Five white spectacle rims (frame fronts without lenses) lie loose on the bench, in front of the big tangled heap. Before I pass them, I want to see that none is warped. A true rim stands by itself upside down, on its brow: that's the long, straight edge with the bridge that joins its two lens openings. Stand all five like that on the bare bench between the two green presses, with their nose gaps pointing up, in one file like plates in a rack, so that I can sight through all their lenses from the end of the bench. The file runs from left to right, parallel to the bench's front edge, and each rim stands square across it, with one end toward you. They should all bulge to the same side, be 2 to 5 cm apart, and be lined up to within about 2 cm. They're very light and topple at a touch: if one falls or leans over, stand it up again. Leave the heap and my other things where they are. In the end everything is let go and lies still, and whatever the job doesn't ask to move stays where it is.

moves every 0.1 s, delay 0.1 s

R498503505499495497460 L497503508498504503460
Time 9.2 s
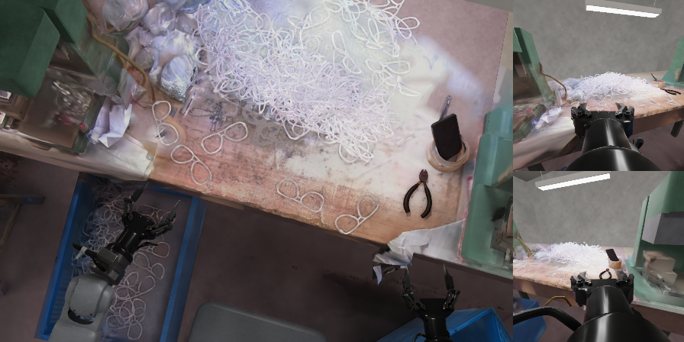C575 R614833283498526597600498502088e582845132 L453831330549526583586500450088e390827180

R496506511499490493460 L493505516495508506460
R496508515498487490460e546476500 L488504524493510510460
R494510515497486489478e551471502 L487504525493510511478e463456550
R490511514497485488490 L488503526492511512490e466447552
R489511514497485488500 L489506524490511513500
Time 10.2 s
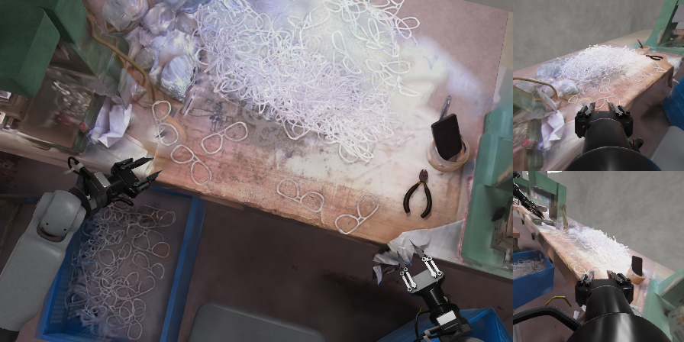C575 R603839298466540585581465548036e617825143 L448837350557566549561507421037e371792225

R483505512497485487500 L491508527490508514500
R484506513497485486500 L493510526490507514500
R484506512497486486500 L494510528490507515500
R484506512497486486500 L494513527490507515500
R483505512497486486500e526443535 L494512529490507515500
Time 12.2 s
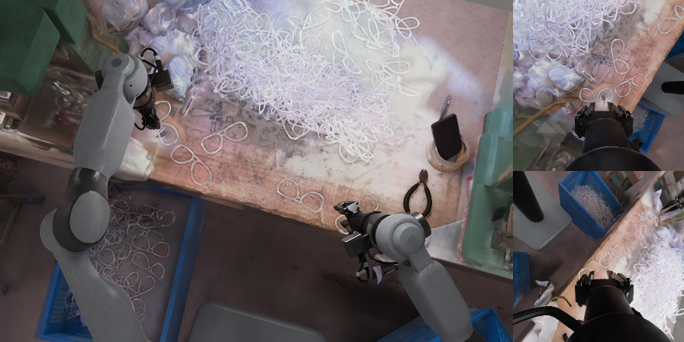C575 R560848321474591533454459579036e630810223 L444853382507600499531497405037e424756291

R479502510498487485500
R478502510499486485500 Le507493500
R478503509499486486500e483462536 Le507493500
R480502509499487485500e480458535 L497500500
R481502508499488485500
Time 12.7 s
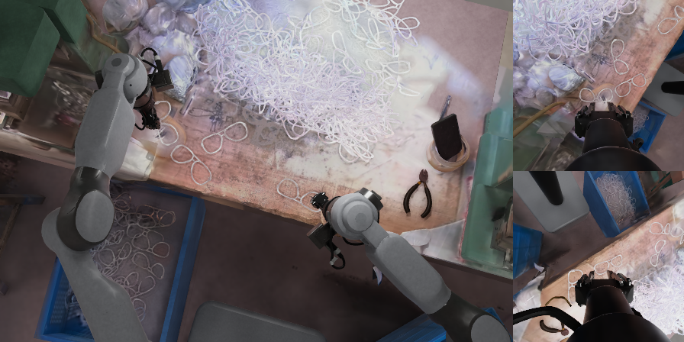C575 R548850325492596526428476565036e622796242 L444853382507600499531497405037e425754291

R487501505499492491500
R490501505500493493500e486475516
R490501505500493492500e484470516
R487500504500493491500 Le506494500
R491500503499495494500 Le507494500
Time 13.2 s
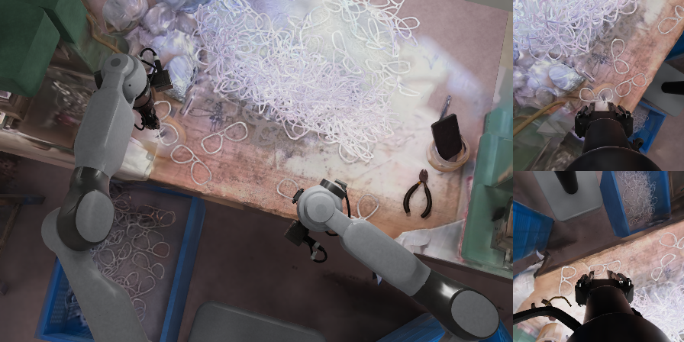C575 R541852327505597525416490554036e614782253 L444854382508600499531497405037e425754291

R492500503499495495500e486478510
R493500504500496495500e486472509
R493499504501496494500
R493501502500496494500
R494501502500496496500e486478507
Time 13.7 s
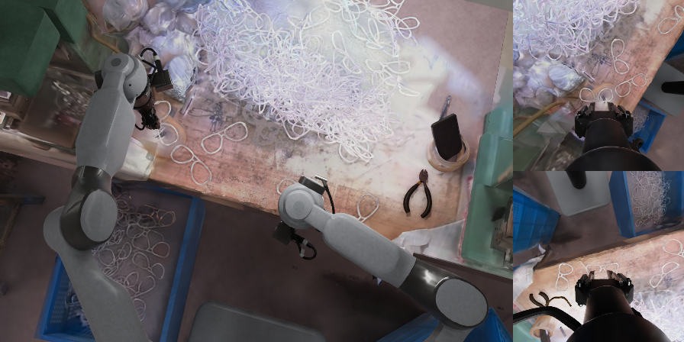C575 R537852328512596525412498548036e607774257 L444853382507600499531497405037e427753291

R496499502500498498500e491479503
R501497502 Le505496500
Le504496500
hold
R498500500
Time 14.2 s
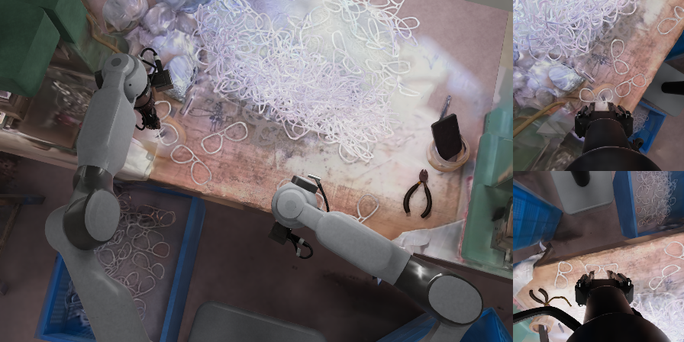C575 R536852329514596525411501546036e604769259 L444853382507600499531497405037e428752291

hold
hold
hold
hold
hold
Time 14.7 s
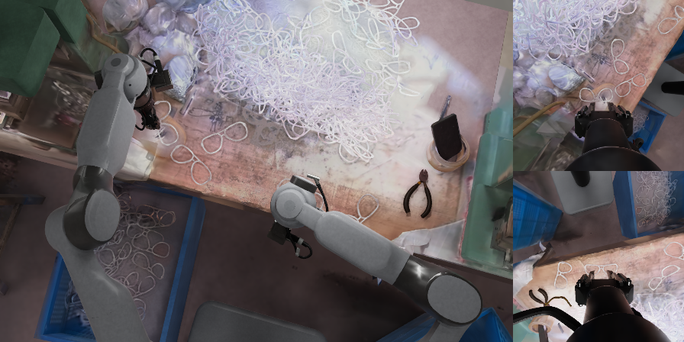C575 R536852329514596525411501545036e604769259 L444854382507600499531497405037e428753292

hold
R501512506 L502512508
R502523511 L503524515501502500500
R504528510500501500500e493498504 L503529512
R504524508e493493503 L502526508
R505515506 L502519504
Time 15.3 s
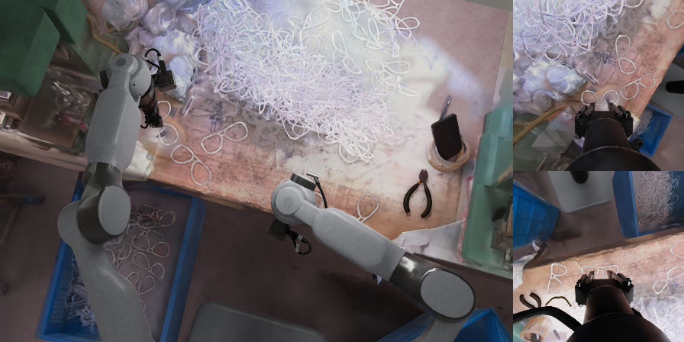C575 R536860332513596525411500546036e602770260 L445861386507600500529498404037e431758295

R503512504 L502516501
R501507503501500500473 L501508501500500499473
R501504501500500500473e495489501 L501503500500500500473
R500501500500500500482e495488500 L501500500500500500482
R501499500500500499491 L501500500500500500491
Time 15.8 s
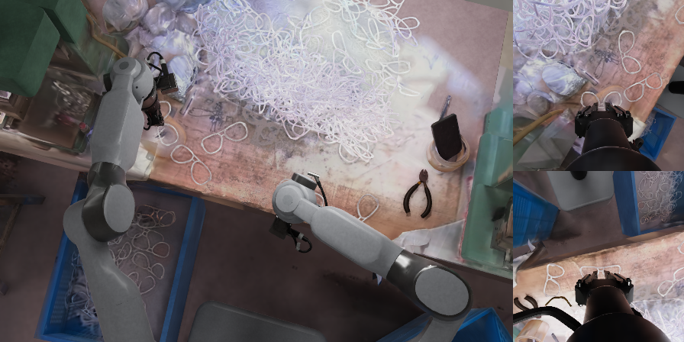C575 R537865334514596526411500546019e600768261 L445867387507600500529498404019e433762296

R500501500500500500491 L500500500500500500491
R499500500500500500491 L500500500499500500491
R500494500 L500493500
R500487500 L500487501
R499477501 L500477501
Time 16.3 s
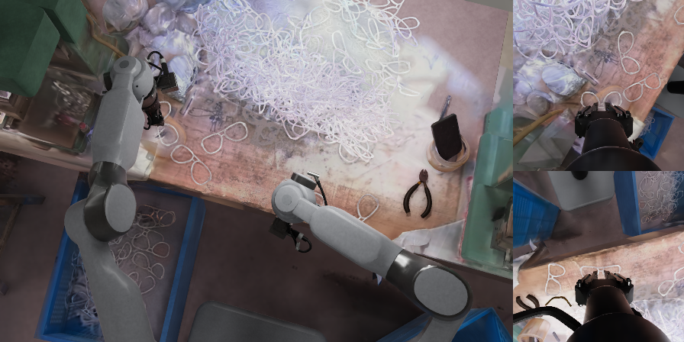C575 R537864334514596525411501546019e600767261 L446866387507600499529497404019e433763296

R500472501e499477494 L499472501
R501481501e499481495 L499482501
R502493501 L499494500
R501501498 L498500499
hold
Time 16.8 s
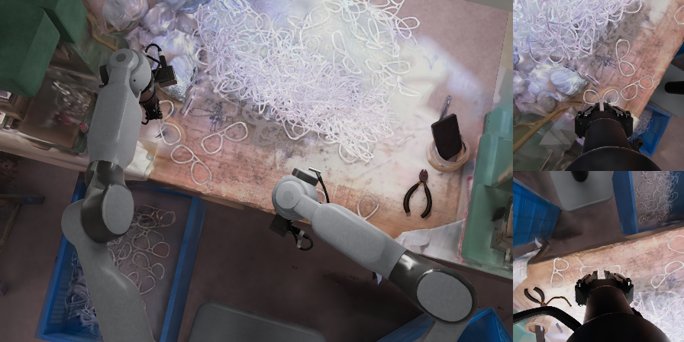C575 R537855334514596526411501546019e599760260 L446858387508600500529498404010e433759295

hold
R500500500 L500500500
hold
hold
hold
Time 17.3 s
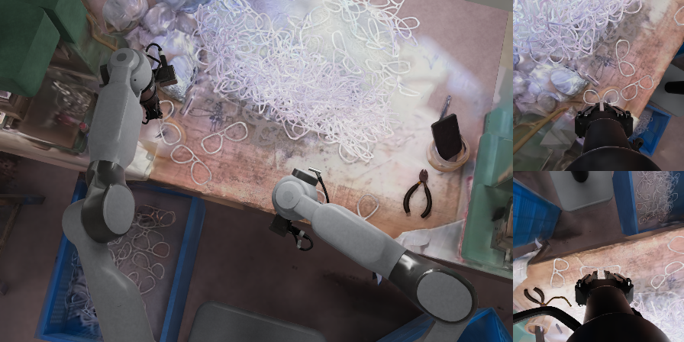C575 R537856334514596526411501546019e599760260 L446857387507600500529498404010e433758295

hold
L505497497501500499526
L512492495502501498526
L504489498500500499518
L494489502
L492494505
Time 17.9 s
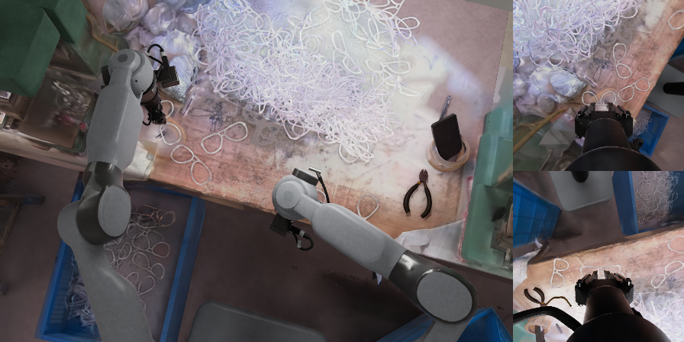C575 R537855334514596526411501546019e599760260 L448855386509600500529497404035e432756294

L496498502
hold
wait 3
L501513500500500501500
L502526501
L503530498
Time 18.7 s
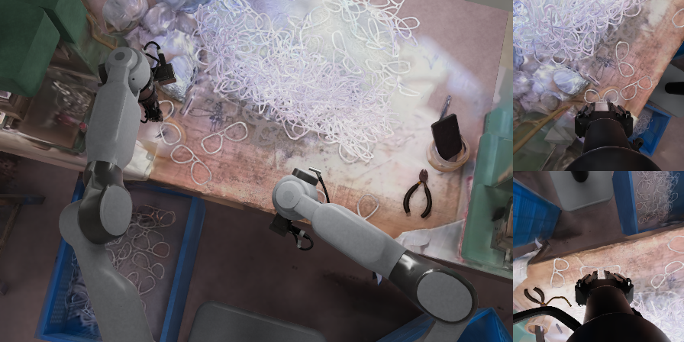C575 R537855334514596526411501546019e599760260 L446856387507600501530499405035e433757295

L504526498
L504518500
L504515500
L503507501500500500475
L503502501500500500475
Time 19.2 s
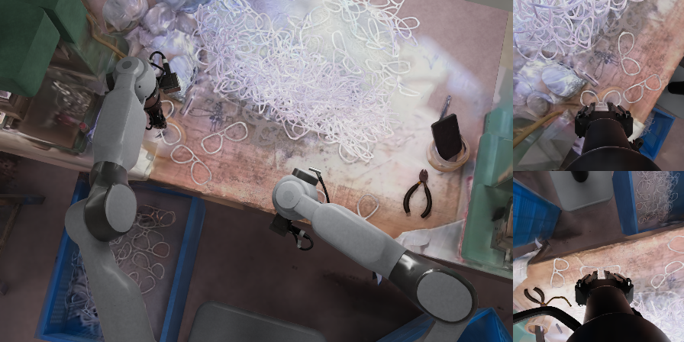C575 R537855334514596526411501546019e599760260 L447866387507600500530498405035e433762296

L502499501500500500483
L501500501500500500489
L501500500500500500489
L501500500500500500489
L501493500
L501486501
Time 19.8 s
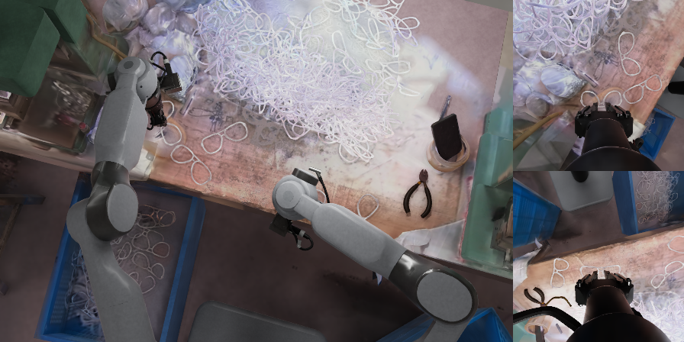C575 R537855334514596526411501546019e599760260 L447867387507600500530498405021e434762297

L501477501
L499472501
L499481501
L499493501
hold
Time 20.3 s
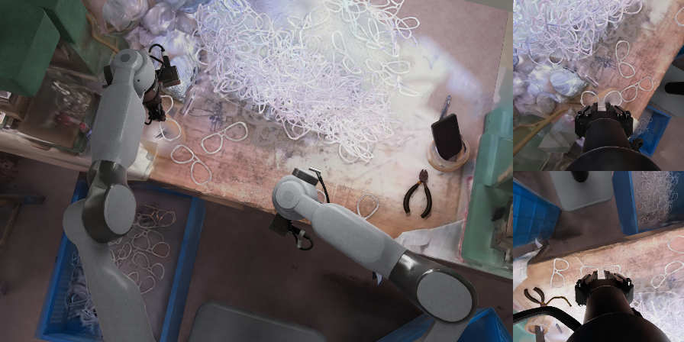C575 R537855334514596526411501546019e599760260 L448858387507600500530498405021e434758295

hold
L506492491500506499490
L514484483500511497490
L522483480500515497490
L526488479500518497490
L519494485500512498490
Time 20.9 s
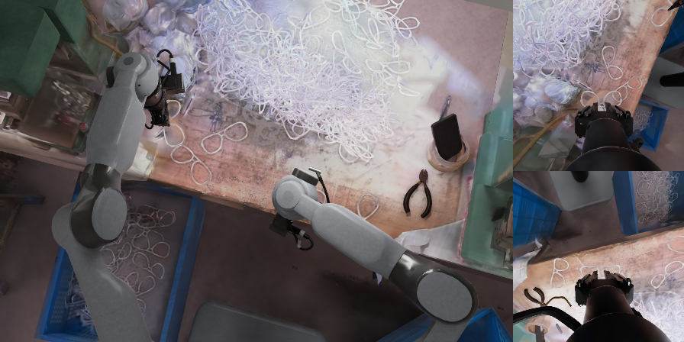C575 R537855334514596526411501546019e599760260 L454853381509600498513497401021e431752292

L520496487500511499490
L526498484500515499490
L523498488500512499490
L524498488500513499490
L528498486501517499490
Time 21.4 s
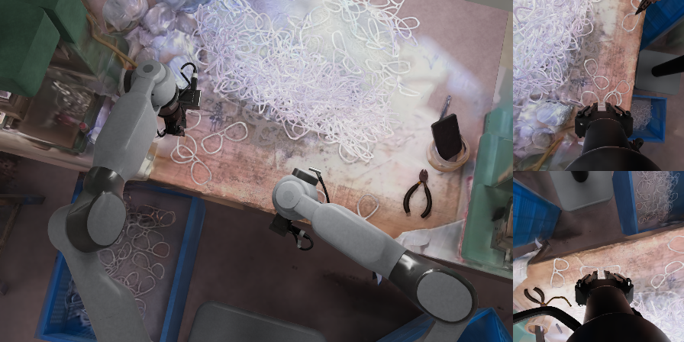C575 R537855334514596526411501546019e599760260 L465852373510599496491497401021e432747290

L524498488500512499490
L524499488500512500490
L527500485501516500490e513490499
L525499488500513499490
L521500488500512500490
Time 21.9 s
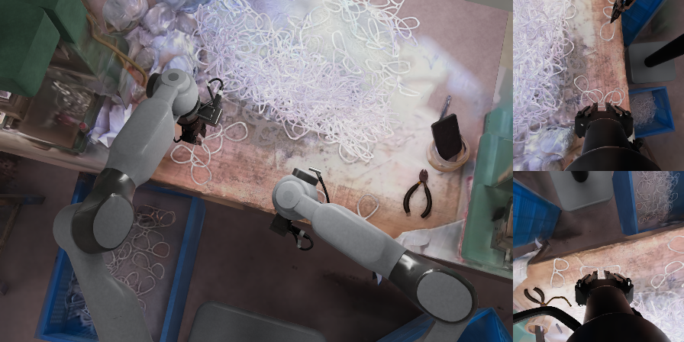C575 R537855334514596526411501546019e599760260 L477852367509599494467498405021e435743289

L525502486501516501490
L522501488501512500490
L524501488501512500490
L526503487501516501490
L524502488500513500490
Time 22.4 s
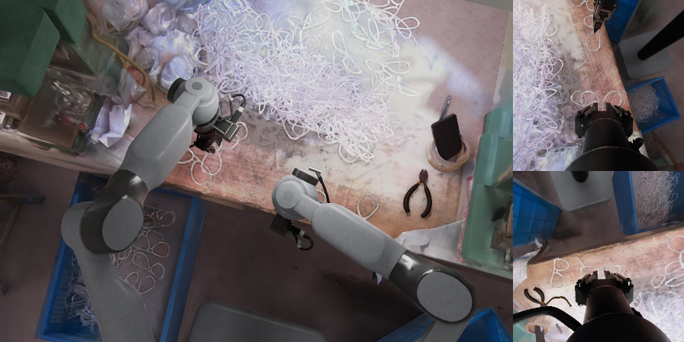C575 R537855334514596526411501546019e599760260 L489853360506600493445498416021e440741289

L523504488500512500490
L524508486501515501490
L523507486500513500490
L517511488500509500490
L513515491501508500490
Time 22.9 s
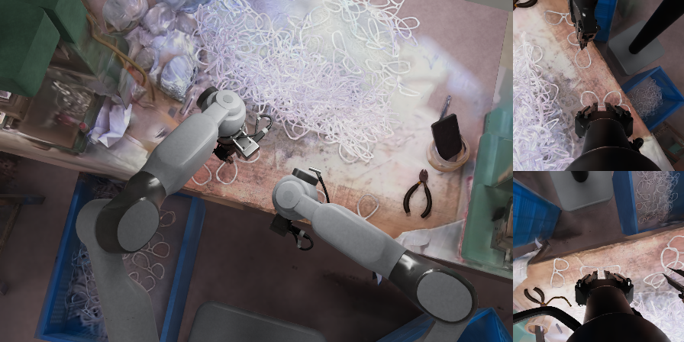C575 R537855334514596526411501546019e599760260 L500855353504600493428498431021e446740290

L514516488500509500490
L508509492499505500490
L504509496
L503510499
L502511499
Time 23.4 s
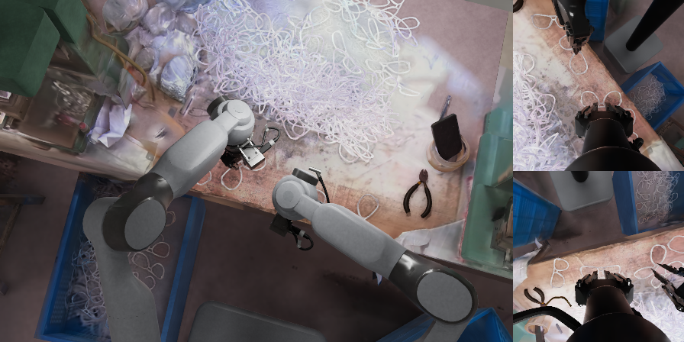C575 R537855334514596526411501546019e599760260 L504860350503600493422498437021e448741291

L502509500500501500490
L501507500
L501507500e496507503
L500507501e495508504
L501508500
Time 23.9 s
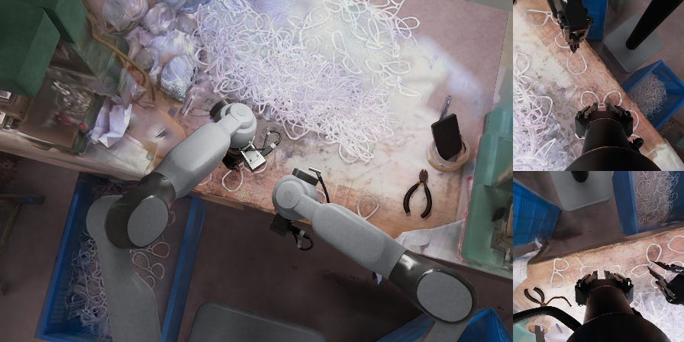C575 R537855334514596526411501546019e599760260 L504865350502600493421497438021e449744292

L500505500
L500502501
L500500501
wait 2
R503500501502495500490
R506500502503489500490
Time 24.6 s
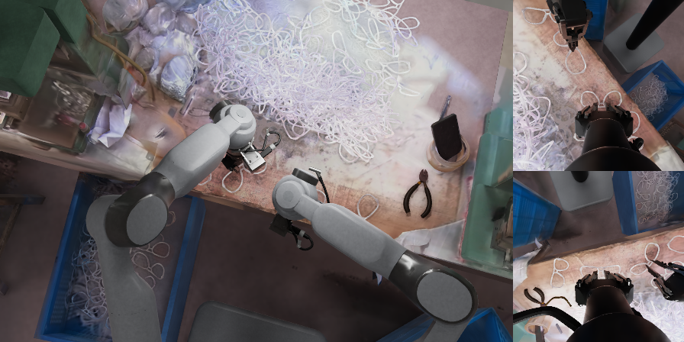C575 R537855334514596526411501546019e599760260 L504867349502600493421497438021e448745293

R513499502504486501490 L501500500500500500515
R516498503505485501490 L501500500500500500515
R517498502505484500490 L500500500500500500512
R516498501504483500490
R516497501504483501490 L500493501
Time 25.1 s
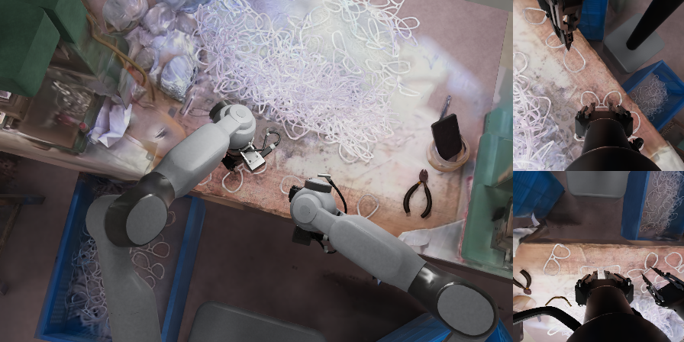C575 R540855335504593536401497517019e609760253 L504867349502600493422498438035e448745293

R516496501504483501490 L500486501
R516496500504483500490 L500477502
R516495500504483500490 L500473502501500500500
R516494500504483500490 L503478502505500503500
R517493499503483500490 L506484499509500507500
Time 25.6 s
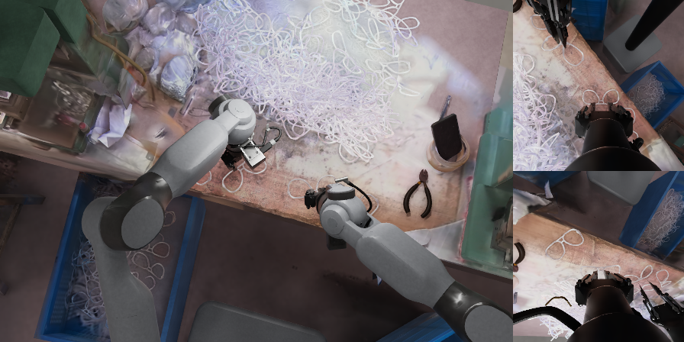C575 R545852334490590542402497482019e619761243 L504859350501600495422498438035e448741291

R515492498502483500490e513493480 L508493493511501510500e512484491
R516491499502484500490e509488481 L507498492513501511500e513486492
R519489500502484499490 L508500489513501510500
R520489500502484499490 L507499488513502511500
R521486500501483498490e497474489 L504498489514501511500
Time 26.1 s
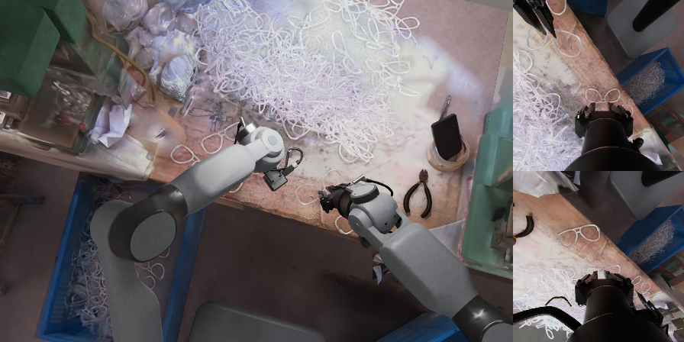C575 R549848332476589539414499450019e624757235 L507856349484597517423498436035e455734287

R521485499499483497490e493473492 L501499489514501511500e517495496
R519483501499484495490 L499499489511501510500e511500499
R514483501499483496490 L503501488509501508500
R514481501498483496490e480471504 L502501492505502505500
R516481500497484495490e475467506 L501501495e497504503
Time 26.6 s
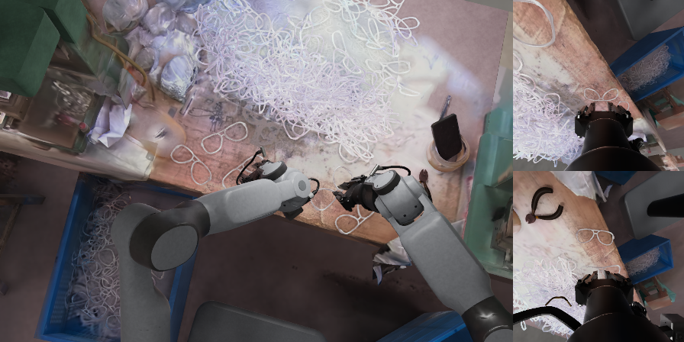C575 R556841328469591527435500424019e621746233 L507856346469588537423499436035e463731285

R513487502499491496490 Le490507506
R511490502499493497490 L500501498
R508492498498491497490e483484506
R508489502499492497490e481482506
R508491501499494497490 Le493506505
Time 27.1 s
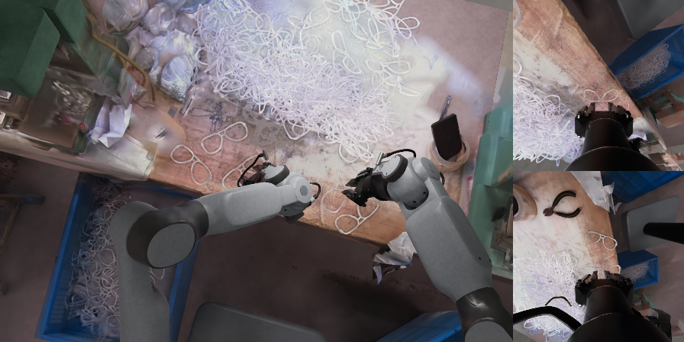C575 R561836327469593518450500413019e612736235 L507856346468587537422499437035e462732286

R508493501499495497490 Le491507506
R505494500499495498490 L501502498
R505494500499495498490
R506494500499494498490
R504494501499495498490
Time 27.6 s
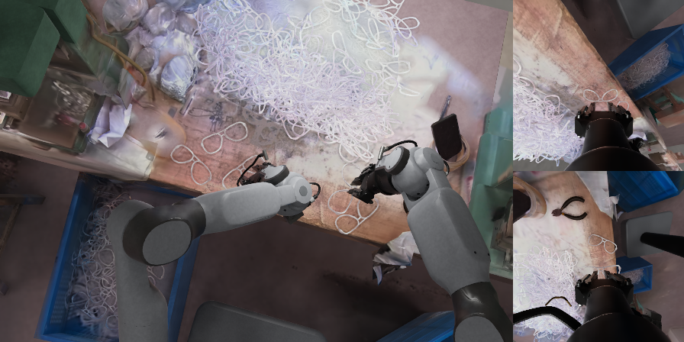C575 R564832326471595512459500409019e608733237 L507856346468587537422499437035e460733287

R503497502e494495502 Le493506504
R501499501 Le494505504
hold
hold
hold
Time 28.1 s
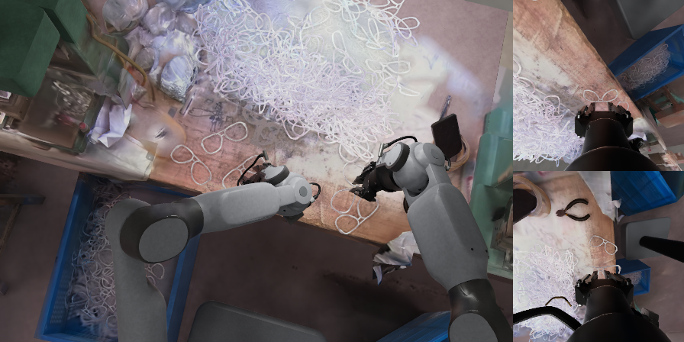C575 R565831326473596510463499407019e605731238 L507856345468587537422499437035e459735288

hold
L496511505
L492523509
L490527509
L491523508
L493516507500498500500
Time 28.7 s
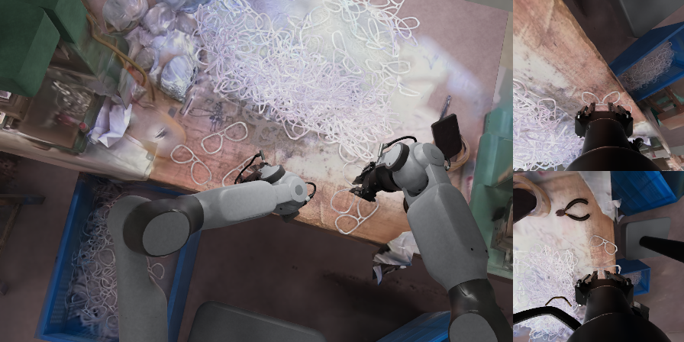C575 R565831326473596510463500407019e605731238 L505864348469587538422499438035e459740290

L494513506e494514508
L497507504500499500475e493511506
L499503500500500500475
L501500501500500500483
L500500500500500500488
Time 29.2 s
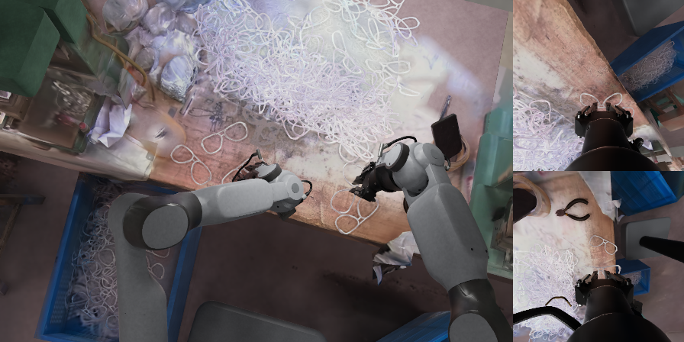C575 R565831326473596510463500407019e605731238 L503868350468587537423499436023e458744293

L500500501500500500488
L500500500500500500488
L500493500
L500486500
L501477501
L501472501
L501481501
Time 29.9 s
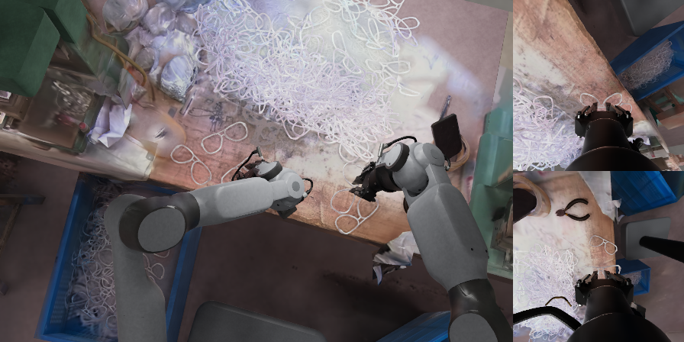C575 R565831326473596510463500407019e605731238 L503864350467587537423498436023e457742292

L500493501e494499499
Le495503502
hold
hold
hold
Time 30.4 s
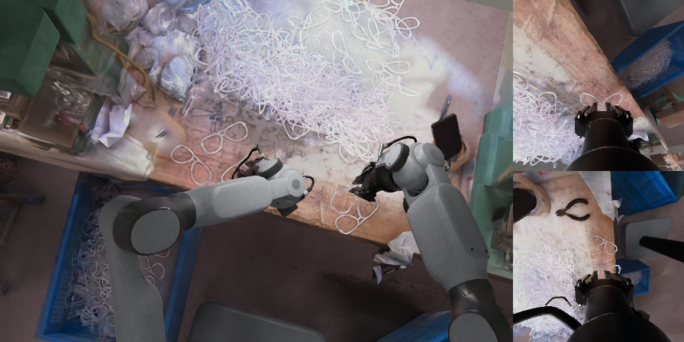C575 R565831326473596510463500407019e605731238 L503859350468587537423499436023e455740291

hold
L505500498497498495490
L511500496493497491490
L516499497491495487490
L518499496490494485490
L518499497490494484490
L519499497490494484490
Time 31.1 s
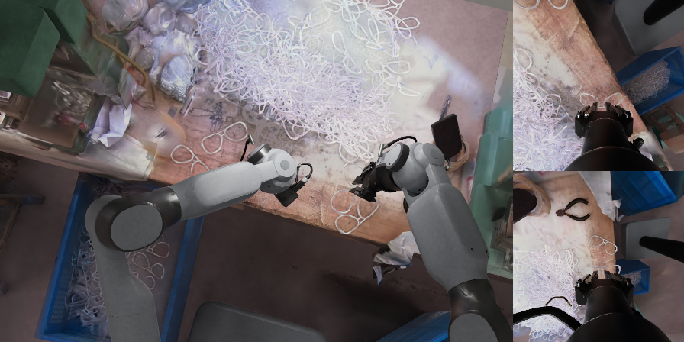C575 R565831326473596510463500407019e605731238 L509859347481595524427503432023e447743292

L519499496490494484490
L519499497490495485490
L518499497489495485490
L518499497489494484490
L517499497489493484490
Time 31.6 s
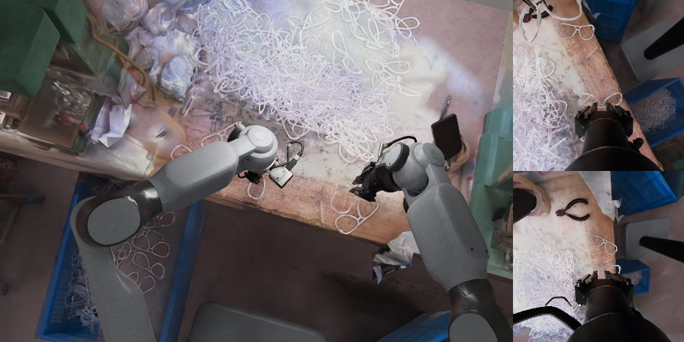C575 R565831326473596510463500407019e605731238 L520858344510599503437508423023e437752294

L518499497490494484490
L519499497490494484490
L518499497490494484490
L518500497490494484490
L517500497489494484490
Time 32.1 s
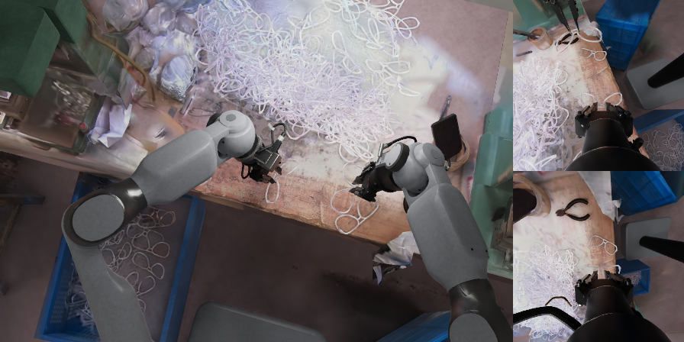C575 R565831326473596510463500407019e605731238 L530856342538592487448509415023e429762295

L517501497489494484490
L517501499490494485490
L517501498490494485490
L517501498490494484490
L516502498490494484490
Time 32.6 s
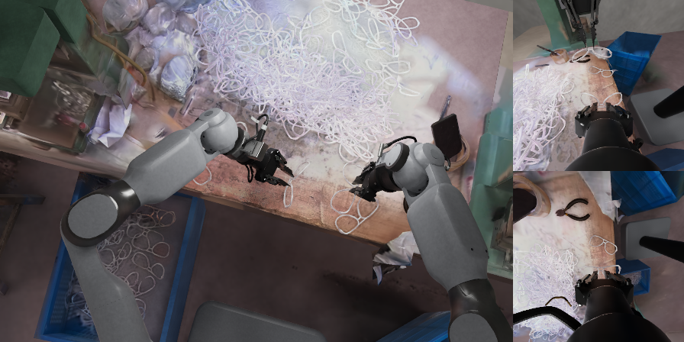C575 R565831326473596510463500407019e605731238 L539855339564573476459506409022e424774295

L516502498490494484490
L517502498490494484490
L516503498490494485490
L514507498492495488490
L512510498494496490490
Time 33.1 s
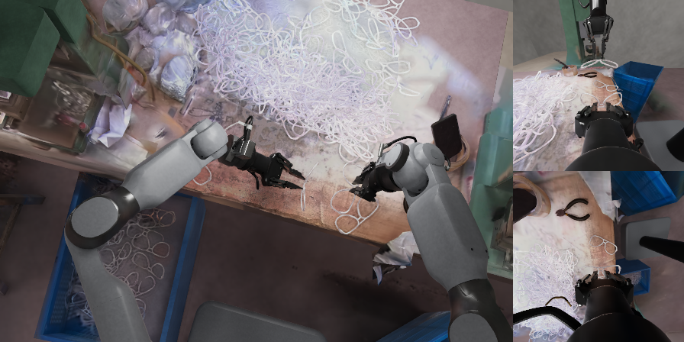C575 R565831326473596510463500407019e605731238 L547855338584548473469499405022e422787295

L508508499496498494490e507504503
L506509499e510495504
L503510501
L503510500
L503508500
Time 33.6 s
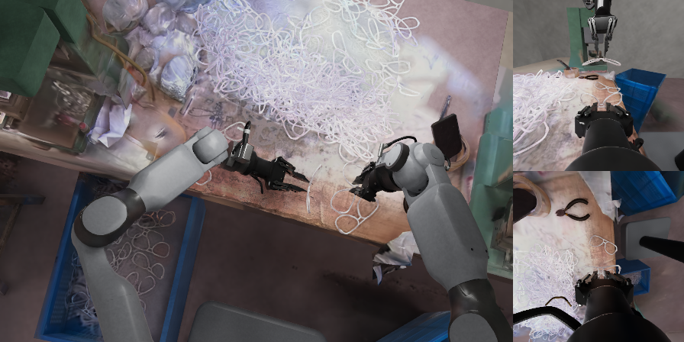C575 R565831326473596510463500407019e605731238 L550859338587540473472497404022e425790296

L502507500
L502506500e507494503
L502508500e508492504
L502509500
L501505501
